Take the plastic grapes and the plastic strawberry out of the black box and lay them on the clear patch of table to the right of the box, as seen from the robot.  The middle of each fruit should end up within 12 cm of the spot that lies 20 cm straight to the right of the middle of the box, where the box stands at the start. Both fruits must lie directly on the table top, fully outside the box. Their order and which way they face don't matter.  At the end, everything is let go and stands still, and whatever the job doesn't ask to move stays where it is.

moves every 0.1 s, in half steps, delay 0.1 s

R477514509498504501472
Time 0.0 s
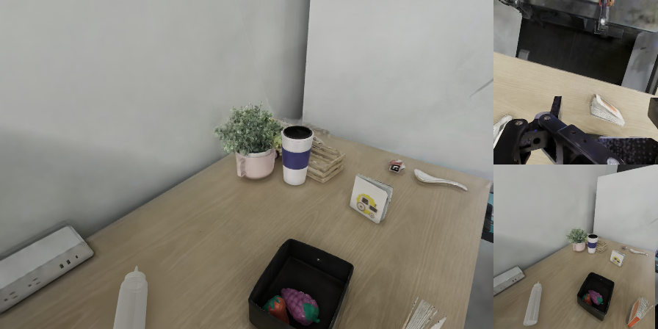C532 R582545298523597499456509411089e678449263

R453528519499508503472
R415552533497514507476
R387568545497520507486
R363584555492528507500
R348594562492532507500
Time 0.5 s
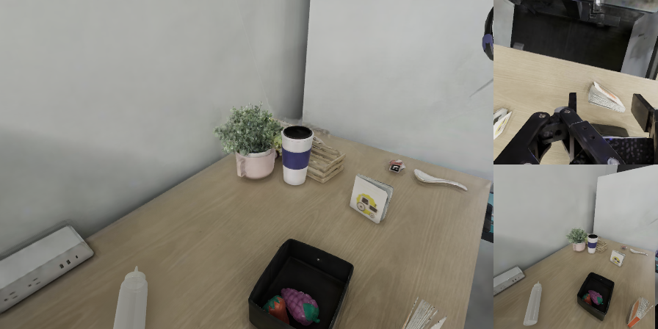C532 R573551302518598498451507413061e670449268

R340602564491534508500
R338606565492536510500
R342610563492536510500
R345614561493536511500
R350620558493536511500
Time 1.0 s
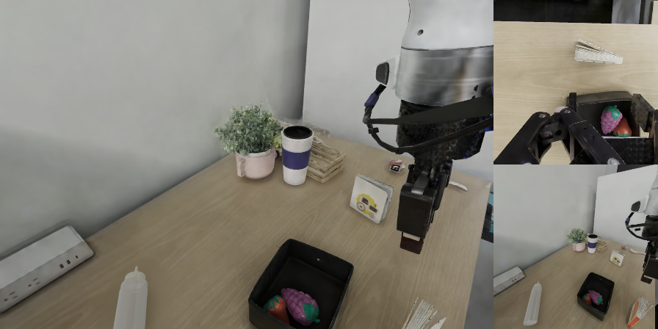C532 R547571312509599491435499424061e646454284

R357626557493534511500
R373622549494530509500
R388618543494528509500
R412598532494522506500
R430578524496516505500
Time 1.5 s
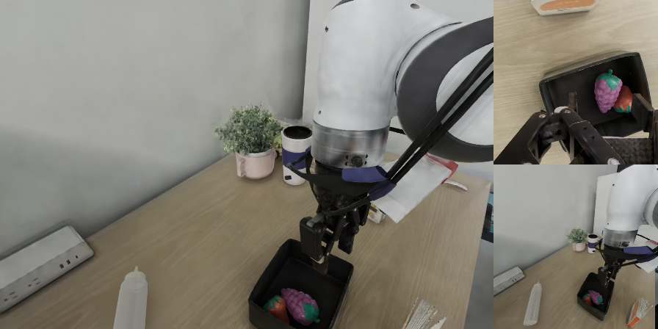C532 R527594321500599487422492437061e626468297

R450544514498512504500
R465516507499508503500
R475500506499506503500
R482492504
R483492503
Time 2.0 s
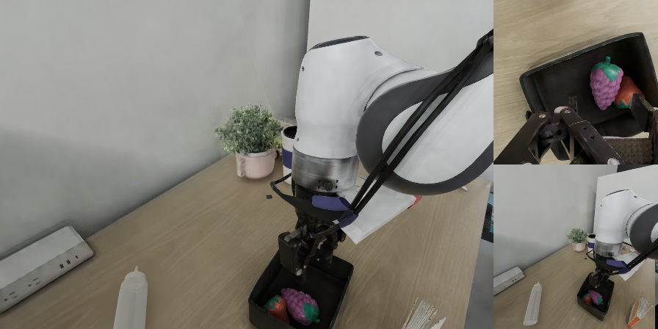C532 R522602323498599485420490441061e620475301

R486494504
R489496502
R494500501
R497502499
hold
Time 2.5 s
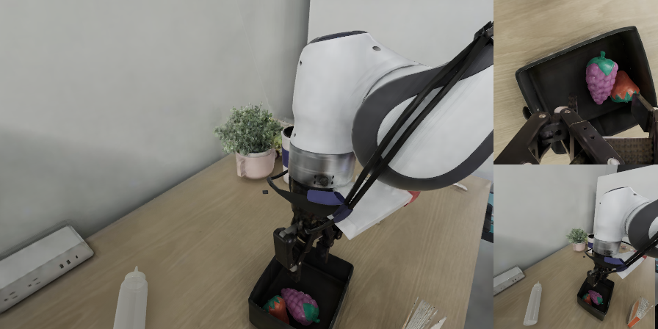C532 R520601323497599485419489442061e620475300

hold
hold
hold
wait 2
R506512487501488506500
R508526474502478515500
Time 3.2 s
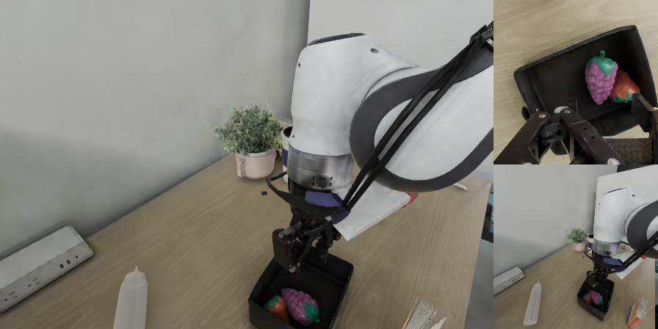C532 R520601323497599485419489442061e619475300

R507544470502468522500
R508558467501462528500
R509564473499470522500
R508562483499482514500
R505552490499490510500
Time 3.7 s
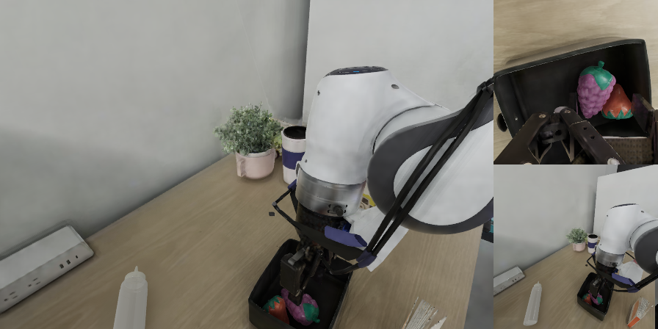C532 R519610319489598485430482431061e618477302

R499534491500492507500
R499526491500494507500
R498520492501494506500
R496518493501494506500
R496518493501494506500
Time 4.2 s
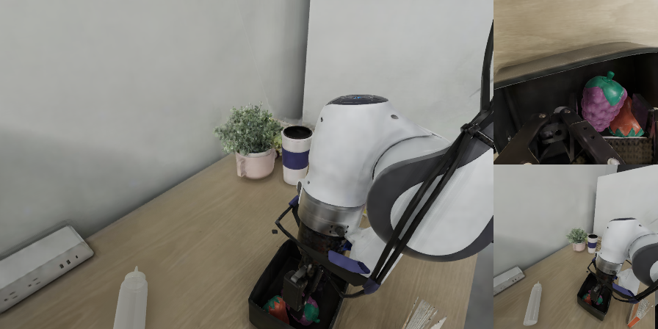C532 R520617318488598484431481430061e616480303

R493518492501494506500
R493520492501494506500
R493520492501494506500
R492514495501494506500
R493508497500494504500
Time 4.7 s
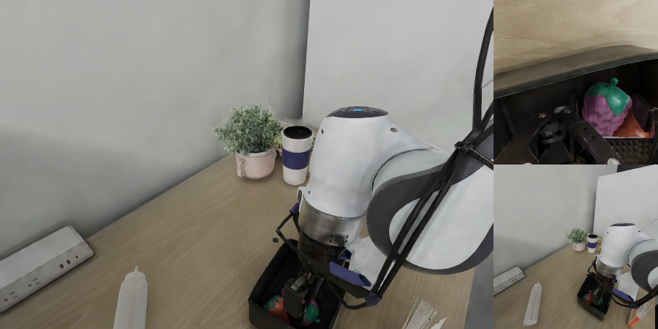C532 R520621317488598484431480430061e615482304

R492502498500494504500
R492498498503494505500
R492498498503494505500
R493498497502494503500
R496498498502494503500
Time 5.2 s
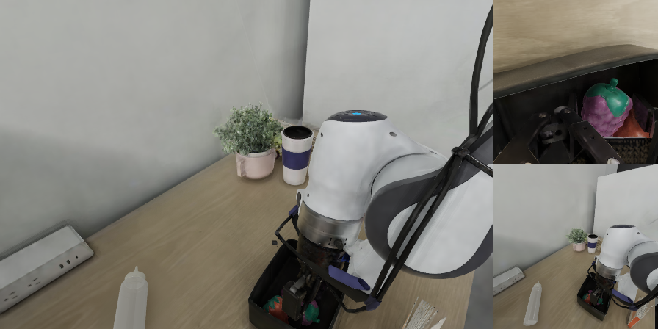C532 R519622316487598484432480430061e614483304

hold
hold
hold
R505502501
R505502501
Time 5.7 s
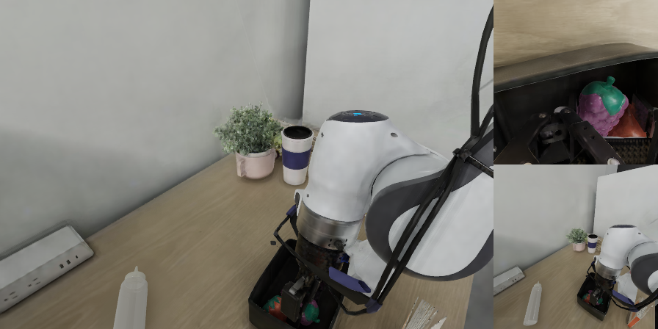C532 R518621316486598485434479428061e614483304

R505500501
R505500501
R504498500
hold
hold
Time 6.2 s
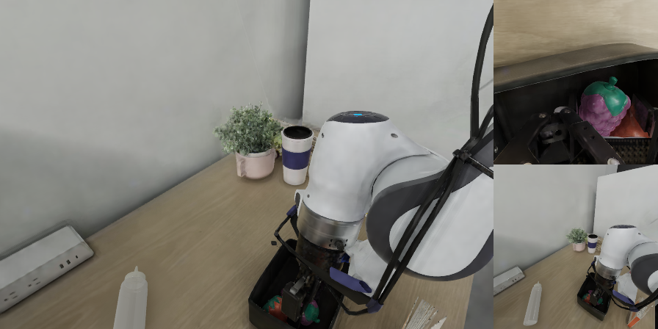C532 R519622316486598485434479428061e614483304

hold
hold
R501498502500500500460
R501498502500500500460
R501498502500500500460
R502498499500500500460
